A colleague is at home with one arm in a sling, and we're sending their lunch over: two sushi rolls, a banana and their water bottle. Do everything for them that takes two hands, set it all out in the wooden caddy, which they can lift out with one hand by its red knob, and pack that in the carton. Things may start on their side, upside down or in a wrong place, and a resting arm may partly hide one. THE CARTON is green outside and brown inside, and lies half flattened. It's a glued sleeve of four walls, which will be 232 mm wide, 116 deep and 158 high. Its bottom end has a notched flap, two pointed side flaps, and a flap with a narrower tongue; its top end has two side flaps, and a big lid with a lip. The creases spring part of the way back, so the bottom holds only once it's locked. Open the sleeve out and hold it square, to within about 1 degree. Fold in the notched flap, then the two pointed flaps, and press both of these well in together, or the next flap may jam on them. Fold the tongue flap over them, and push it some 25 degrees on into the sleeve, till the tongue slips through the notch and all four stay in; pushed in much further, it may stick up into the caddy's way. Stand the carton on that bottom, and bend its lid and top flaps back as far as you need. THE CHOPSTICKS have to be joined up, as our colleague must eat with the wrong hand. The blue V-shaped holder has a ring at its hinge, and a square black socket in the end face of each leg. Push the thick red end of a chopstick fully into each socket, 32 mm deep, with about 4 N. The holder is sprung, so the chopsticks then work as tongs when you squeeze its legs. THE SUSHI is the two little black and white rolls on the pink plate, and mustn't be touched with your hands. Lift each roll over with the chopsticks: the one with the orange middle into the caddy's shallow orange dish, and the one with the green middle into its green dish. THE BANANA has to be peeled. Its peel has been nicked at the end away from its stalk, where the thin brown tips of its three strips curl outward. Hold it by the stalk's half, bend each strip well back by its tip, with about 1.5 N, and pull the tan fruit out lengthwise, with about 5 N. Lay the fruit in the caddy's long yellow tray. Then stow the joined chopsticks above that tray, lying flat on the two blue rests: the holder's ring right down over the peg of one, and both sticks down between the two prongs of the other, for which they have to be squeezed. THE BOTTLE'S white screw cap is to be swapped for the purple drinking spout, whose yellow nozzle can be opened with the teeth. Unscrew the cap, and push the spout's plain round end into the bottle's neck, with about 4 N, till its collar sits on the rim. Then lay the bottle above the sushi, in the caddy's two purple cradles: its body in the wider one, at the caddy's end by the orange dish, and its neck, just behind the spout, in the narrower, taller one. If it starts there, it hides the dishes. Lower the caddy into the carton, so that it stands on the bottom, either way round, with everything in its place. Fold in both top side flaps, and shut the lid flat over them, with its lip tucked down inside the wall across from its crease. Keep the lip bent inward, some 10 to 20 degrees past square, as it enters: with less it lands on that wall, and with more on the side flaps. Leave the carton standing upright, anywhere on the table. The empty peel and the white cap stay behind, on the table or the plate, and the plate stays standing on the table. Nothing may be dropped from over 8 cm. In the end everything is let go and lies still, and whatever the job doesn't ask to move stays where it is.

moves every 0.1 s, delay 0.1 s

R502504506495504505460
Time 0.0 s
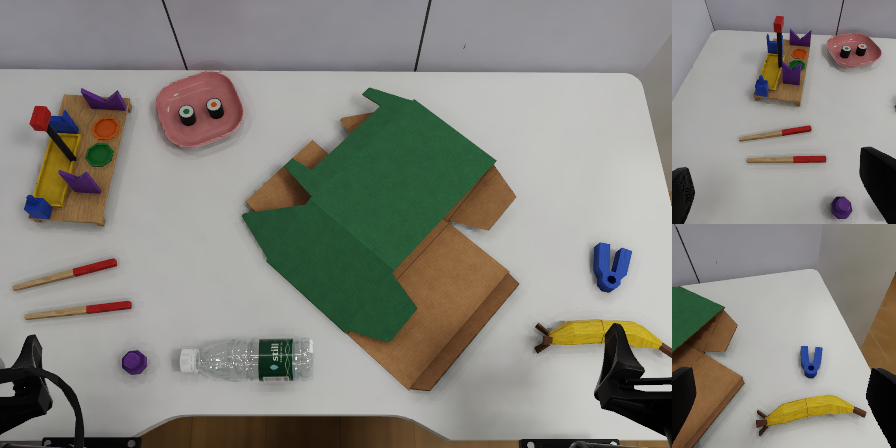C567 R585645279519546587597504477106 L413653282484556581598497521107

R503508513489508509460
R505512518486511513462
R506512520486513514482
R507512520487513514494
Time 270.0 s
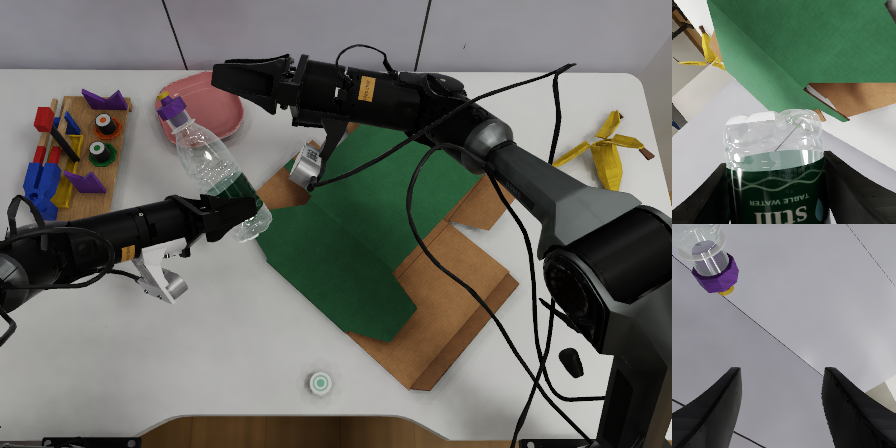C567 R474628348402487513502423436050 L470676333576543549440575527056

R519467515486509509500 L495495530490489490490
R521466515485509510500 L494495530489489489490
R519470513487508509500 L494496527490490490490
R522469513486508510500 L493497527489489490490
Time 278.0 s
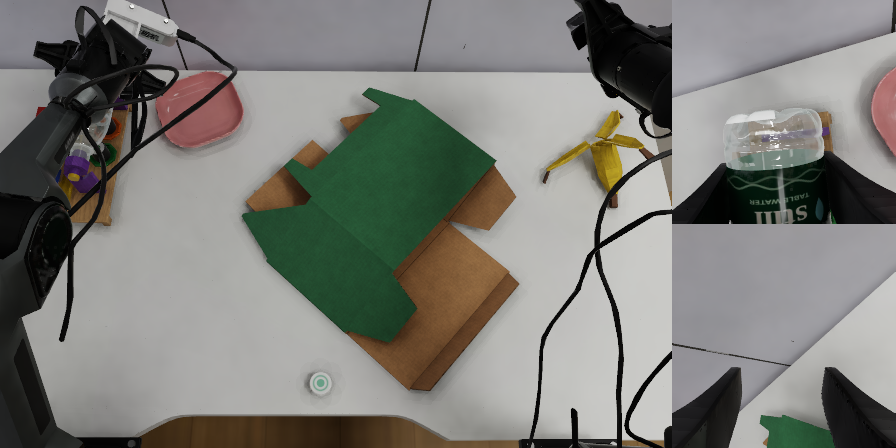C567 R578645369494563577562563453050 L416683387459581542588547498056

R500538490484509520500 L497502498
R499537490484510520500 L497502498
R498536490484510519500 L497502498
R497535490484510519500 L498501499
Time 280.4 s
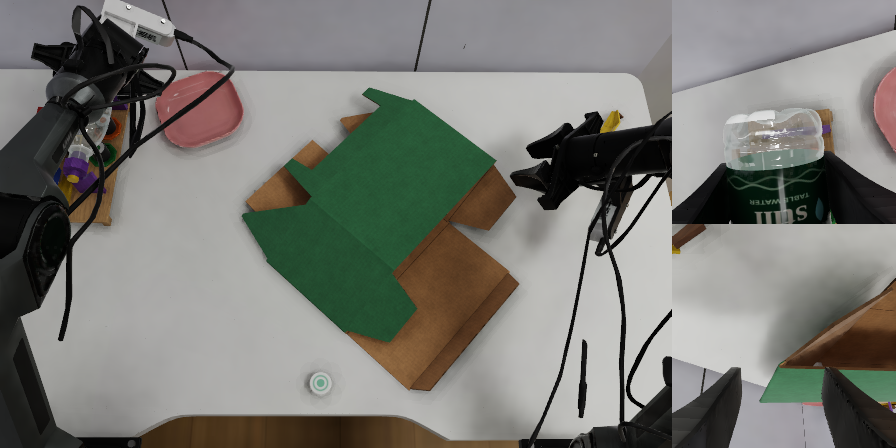C567 R569690351442577525448488415050 L415683386459581541589546498056

R493510493489507512500
R493510492488508512500
R493508493491505510500
R493507493491506510500
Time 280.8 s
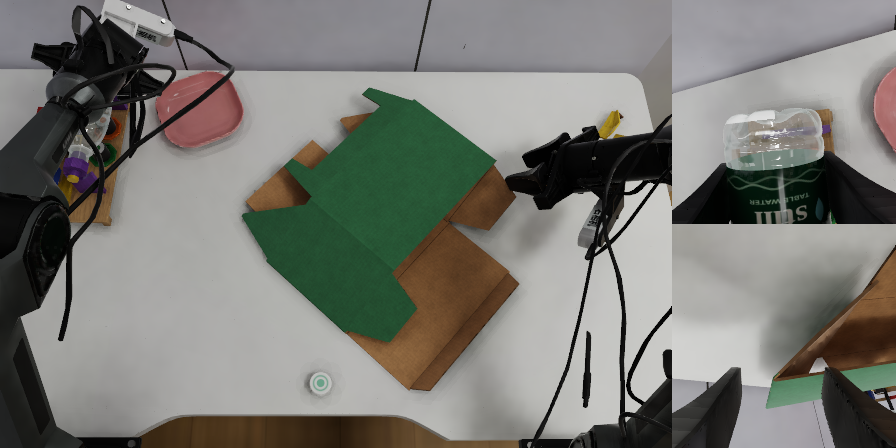C567 R568692350436574523443475422050 L415683386459581541589546498056

R493508493490506511500
R493509493488508512500
R494508494490506510500
R495505495493503507500
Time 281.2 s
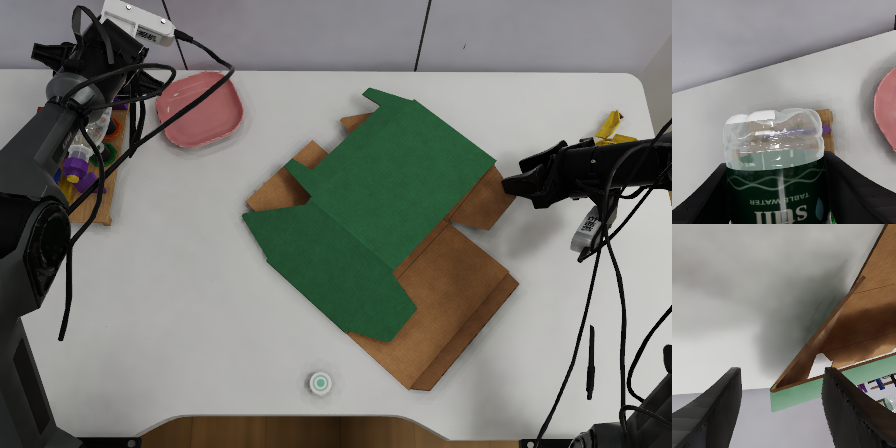C567 R567694350431569522440463430050 L415683386459581541589546498056

R496503496496501505500
R496501496497500504500
R496501497498500503500
R496501497498500503500
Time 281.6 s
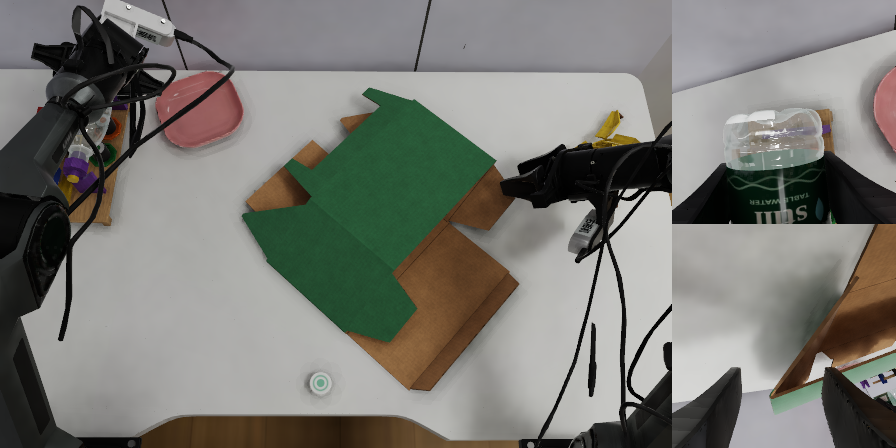C567 R566694349430568521440460431050 L415683386459581541589546498056

R496501497498500503500
R496501497498500503500
R496501497498500503500
R497501497498500503500
R497502497
R498502498
R499502498
R499501498
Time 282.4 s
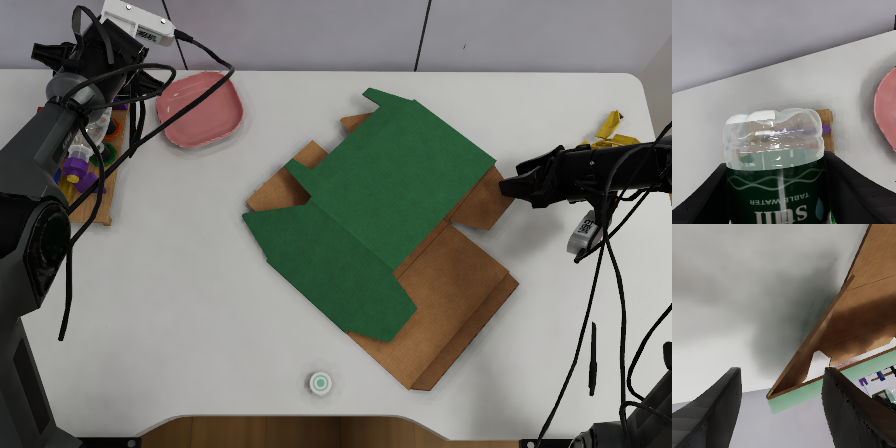C567 R566694349429568521440459431050 L415683386459581541589546498056

R499501498
R499501498
R499501498
R499501498
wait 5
L497507500501500501490
L493515500501500503490
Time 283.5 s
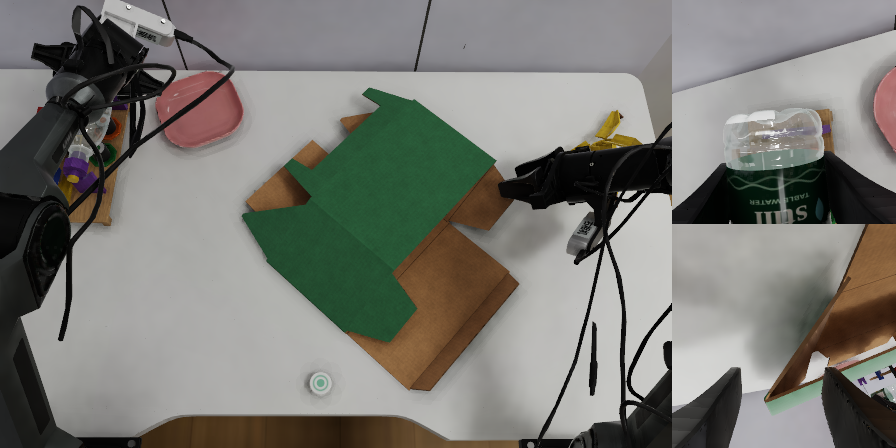C567 R566695349429567520441458431050 L415683386459581541589546499056

L491520500
L491521502
L493516502
L495512503
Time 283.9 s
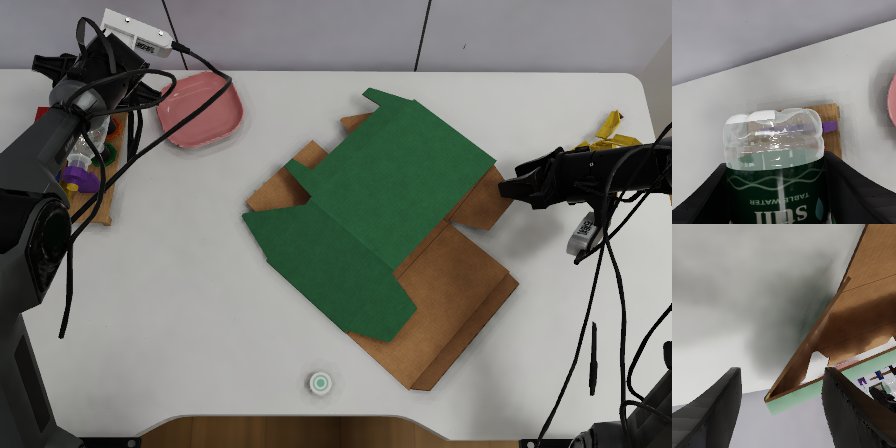C567 R566695349429567520441458431050 L412690386457581540588547500056

L497510503
L498510502
L498509502
L498510501
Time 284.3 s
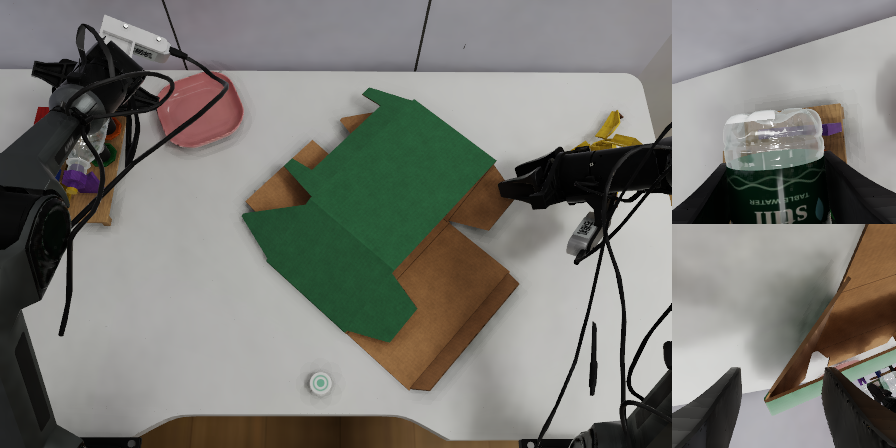C567 R566695349429567520441458431050 L411692386457580541588547500056

L498510501
L499509501
L500507501
L500504502
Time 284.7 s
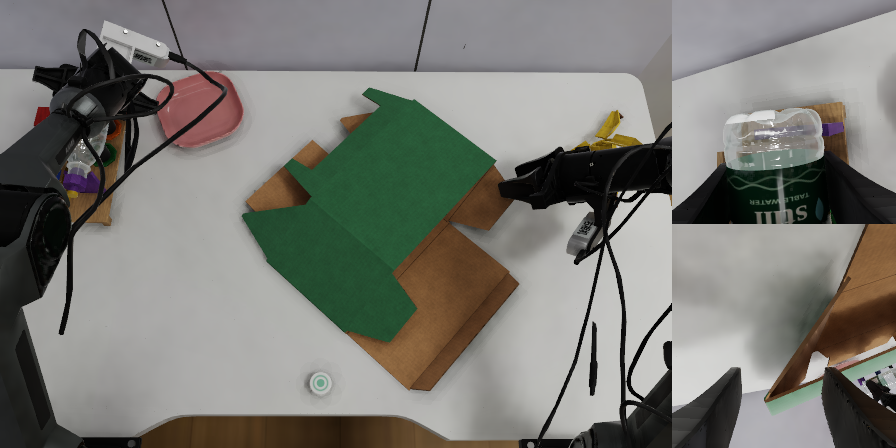C567 R566695349429567520441458431050 L410695386457580541588548500056

L501503501501502500516
L501502501501502500516
L501502501501502501513
hold
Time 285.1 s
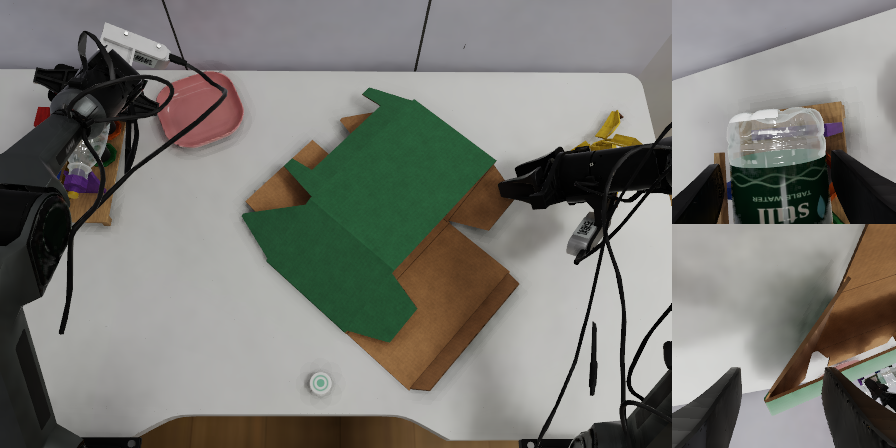C567 R566695349429567520441458431050 L410695386457580541588547499070

hold
hold
hold
hold
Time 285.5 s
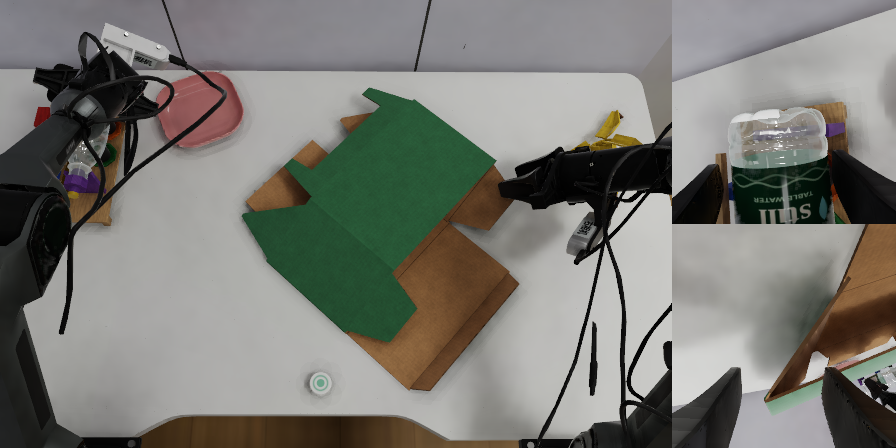C567 R566695349429567520441458431050 L410695386456580541588548499071

hold
hold
hold
hold
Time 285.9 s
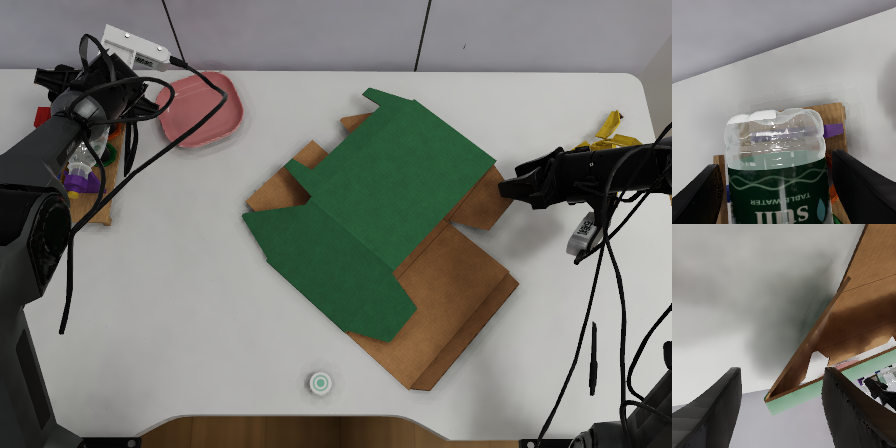C567 R566695349429567520441458431050 L410696386457580542588548499071

L506488494
L512477487
L521468485502502498460
L529465486504505497460
L524475489503505497460
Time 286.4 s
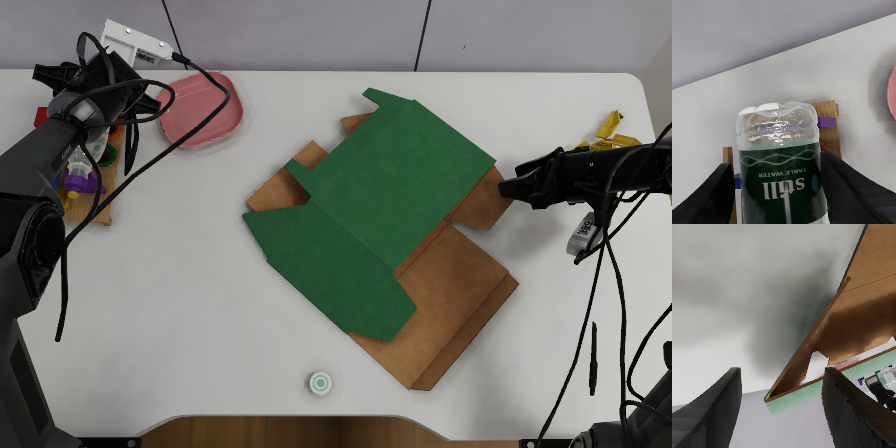C567 R566695349429567520441458431050 L415687383459579546588547498036

L527478491505508496464
L532478493508512494477
L531480496508512494500
L535479496510514493500
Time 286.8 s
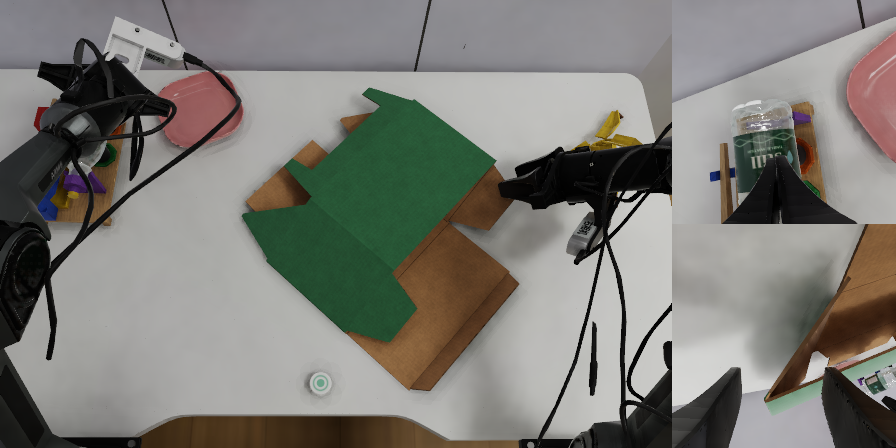C567 R566695349429567520441458431050 L423681380467577555590543492000

L538477493511515493500
L533481494509513494500
L535480493510514493500
L538480490510516492500
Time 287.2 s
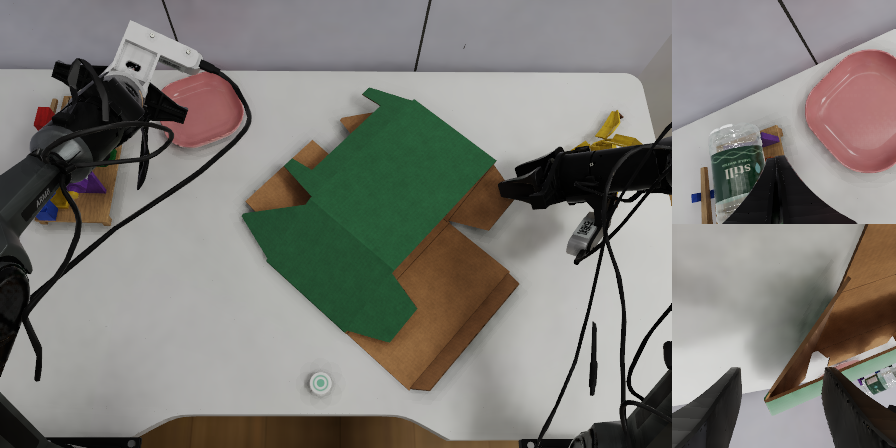C567 R566695349429567520441458431050 L433675378481573566591538483000

L532484491508513494500
R493507503 L535485489508515493500
R486514505 L538487486509517492500
R487514505 L531490488507514494500
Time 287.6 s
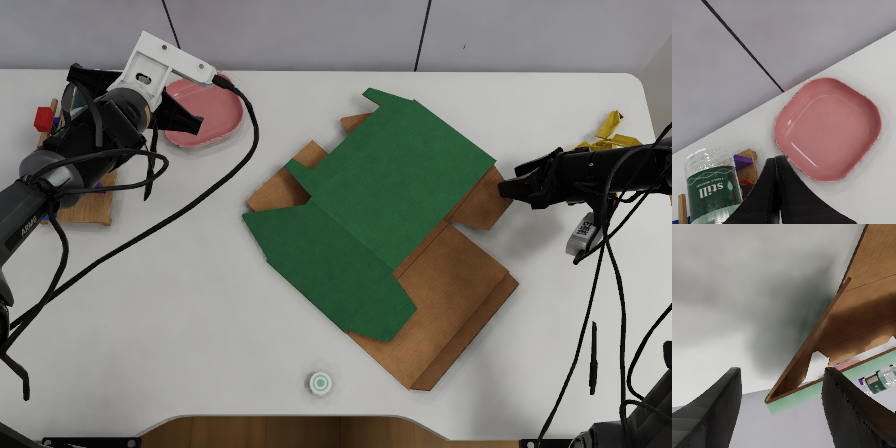C567 R565696349428567520440456433050 L443671373498568573590533472000

R485516506 L535491487507516493500
R483518508501500499500 L538493484506518492500
R487514507 L531495487505515493500
R488512506 L534498487504517493500
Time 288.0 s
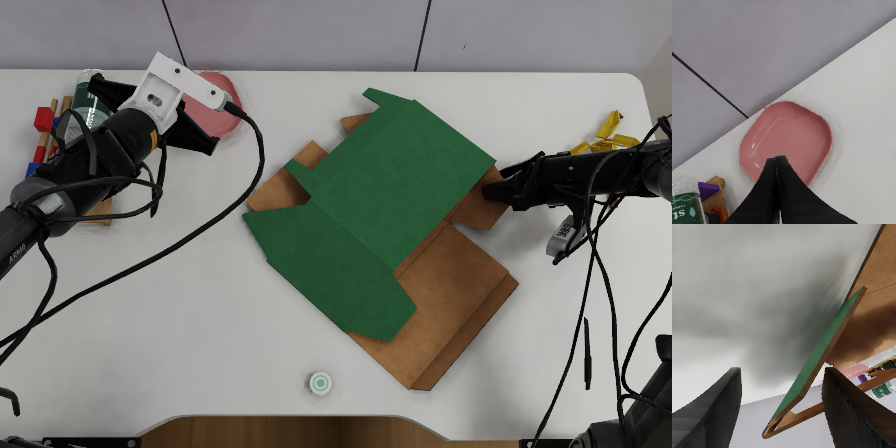C567 R560701350428567520441456433050 L452670369514564576587529460000

R489511506 L537500486504519492500
R490507502502500498481 L542504484503522490500
R491502498502500498481 L543506483501524489500
R492498495502500498477 L541509486500524489500
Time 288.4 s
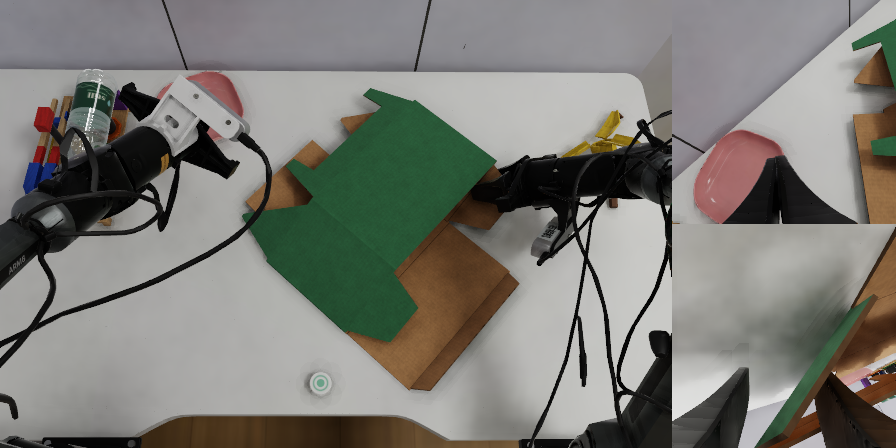C567 R557704350428566520440455434034 L466670363540557572577522440000

R493496495502499498484 L539514487499523489500
R494497495502498497489 L536517489498523488500
R496502495502498495495 L534516491498522487500
R495502493502498495487 L530514493498522487500
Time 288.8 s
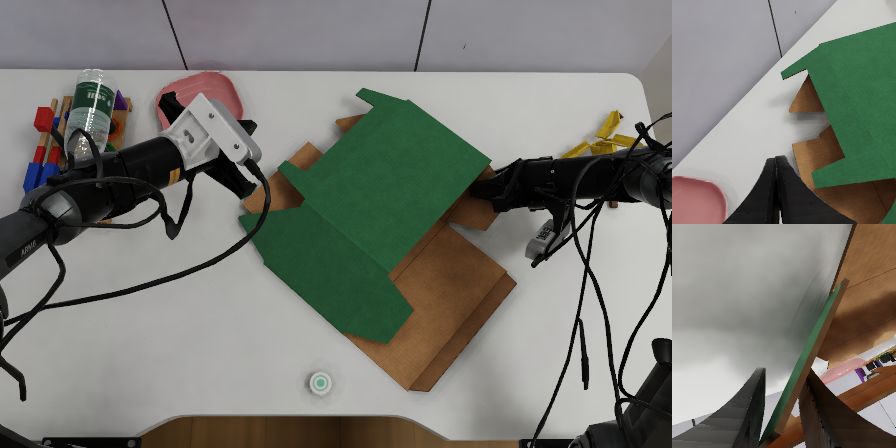C567 R554700349426564521440453435021 L477676358564552557561510422000

R495502493502498495488 L527509496499521487500
R497505495502497494492 L518504498500515490500
R500508497503498493500 L515503498500513490500
R500508496502498493500 L513503498500513490500
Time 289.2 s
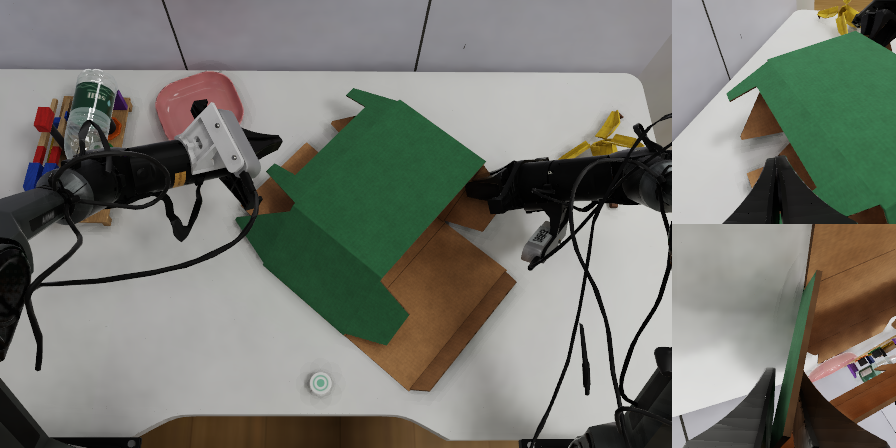C567 R552697347425562520442451435009 L484679355579544542546502411000

R500508496502498493500 L512503498500512490500
R499508494502498493492 L508502499501508493500
R498507493502498494492 L504500501501504496500
R500509495503498493500 L502498503
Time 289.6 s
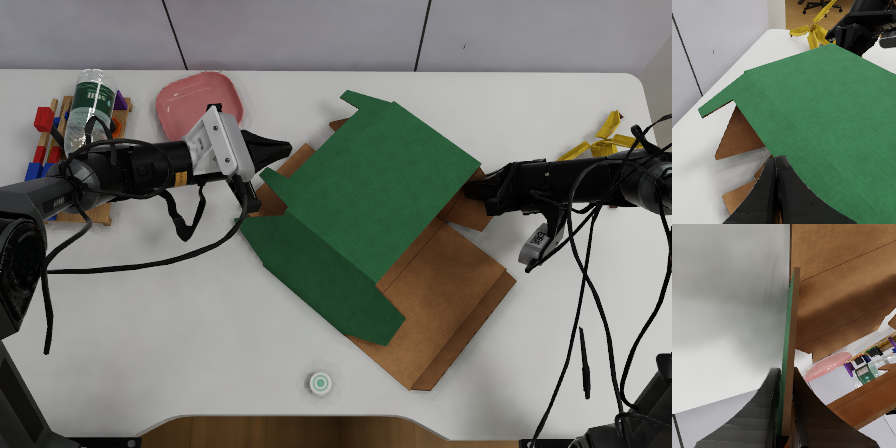C567 R550695345424562520442451435003 L486680354587538532536497407000

R501510496503498493500 L501498504
R500509494502498493500 L501498504
R499509493501498493500 L501498504
R500509494501498494499 L501498504
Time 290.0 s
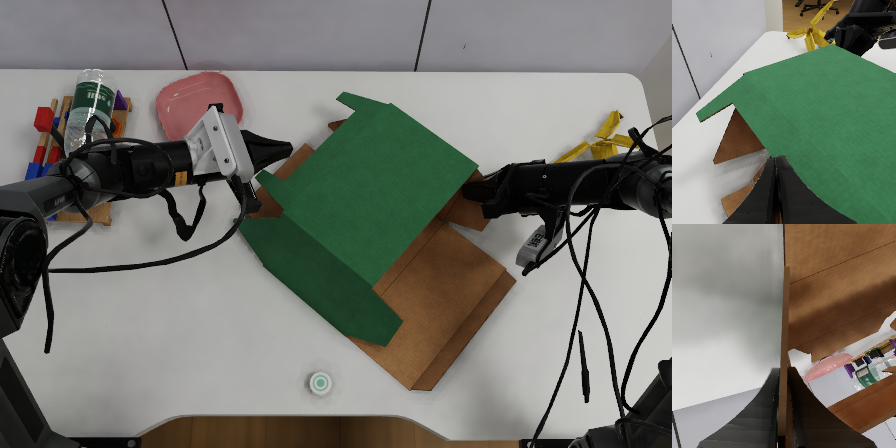C567 R549695345426563522440454434003 L486680354587538532536497407000

R500509495501498495498 L501499504
R501510495501497495498 L501499504
R501510496501497495499 L501499504
R501510495501497495499 L501499504
R501510496501497495499 L500499504
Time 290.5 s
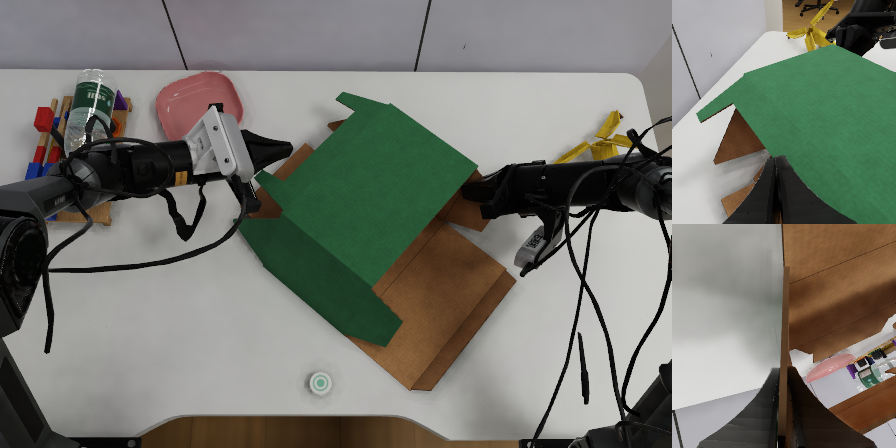C567 R549695345426564523440454435003 L486680354587538532536497407000

R501510496501497495499 L500499503
R501510495501497495498 L500498502
R501510496501497495499 L500498502
R501510495501497495499 L500499502
R501510495501497495499 L500499502
R501510496501497495499 L500499502
R501510496501497495498 L500499502
R501510495501497495499 L500499502
R501510496501497495499
R501510496501497495499
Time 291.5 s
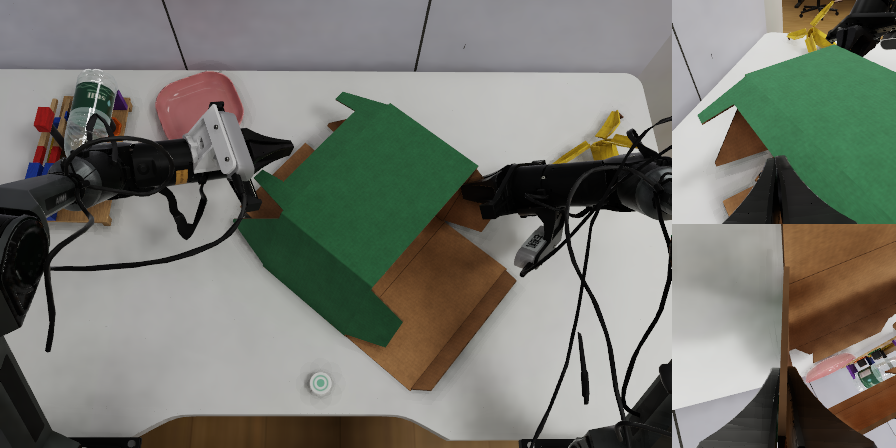C567 R549695345426564523440454435003 L487680354587537532535497407000

R501510496501497495499
R499506496504495493499
R497503496508492491499
R496502497511490489499
R496501498512489488499
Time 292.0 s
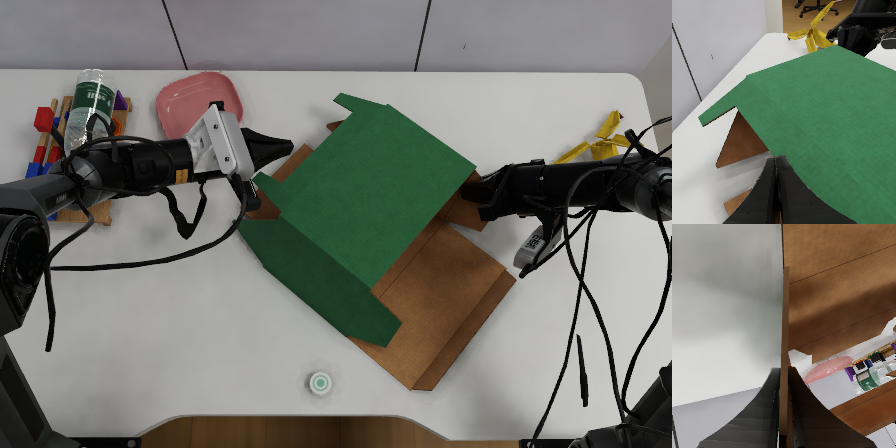C567 R548695344428565523441459431003 L487680355587537532535498407000

R497502499513489487499
R499502500513489487499
R500503501513488487499
R500503502513488488499
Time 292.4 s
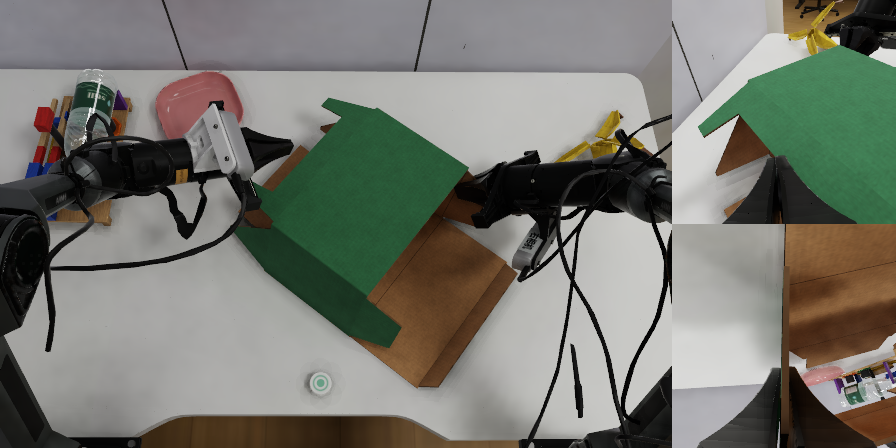C567 R547694344431568524444470423003 L487680355587537532536498407000

R501504503513487488499
R501504503513486488499
R502504505513486489499
R502503507513485489499
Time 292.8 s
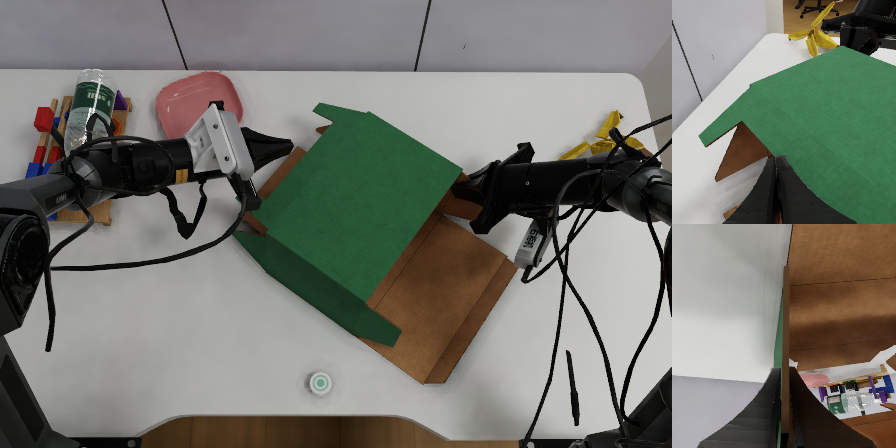C567 R545694344432570523453483414003 L487680355587537532536498407000

R503504509512484490499
R503504511511484491499
R503505512509483492499
R502504512508482493499
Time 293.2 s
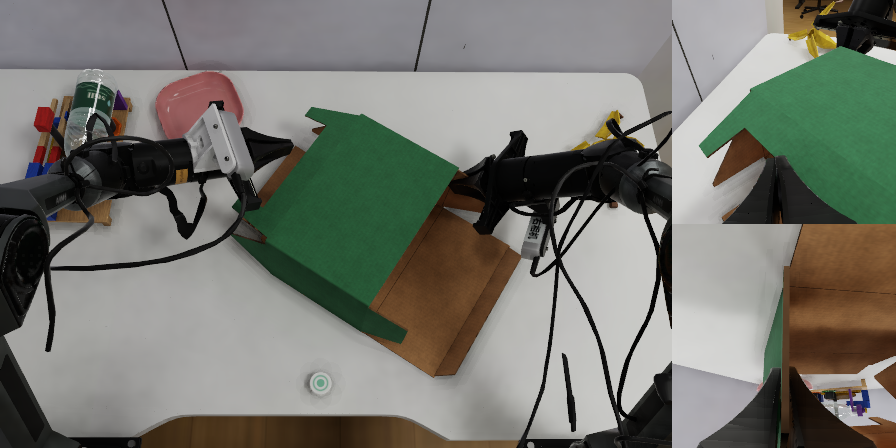C567 R545694346432571519465493406003 L487680355587537532536498407000

R502504512507483494499
R502505511505484495499
R503505510504487496499
R503505509504487496499
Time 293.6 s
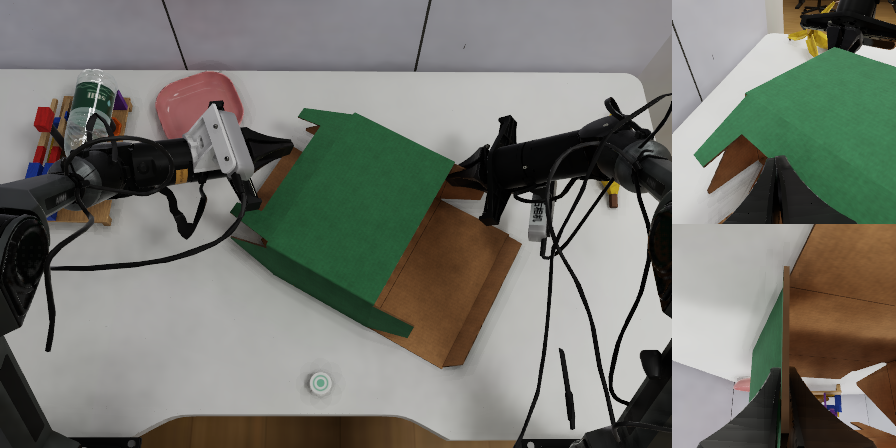C567 R545694349431571510481495402003 L487680355587537532536498407000

R502505510504486496499
R503505509504489496499
R504505507504493496499
R504505505504496496499
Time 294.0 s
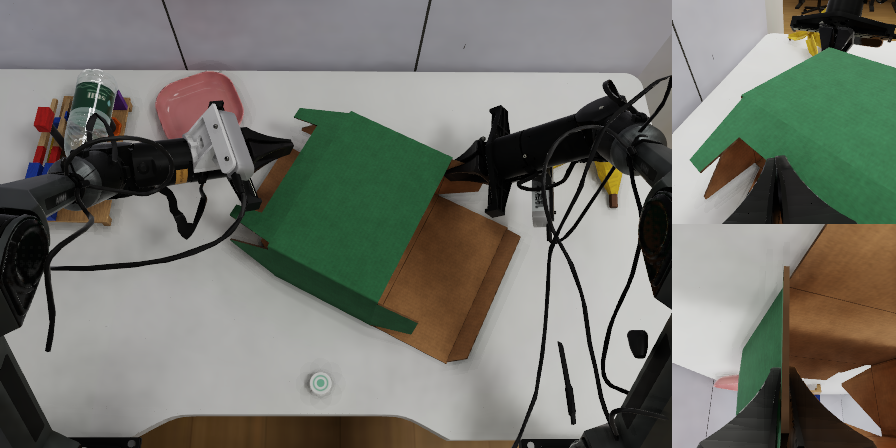C567 R545694351430571503491496400003 L487680355587537532536498407000

R504505505504497496499
R504505505504498496499
R504505505504498496499
R504505505504498496499
R504505505504498496499
R504505505504498496499
R504505505504498496499
R504505505504498497499
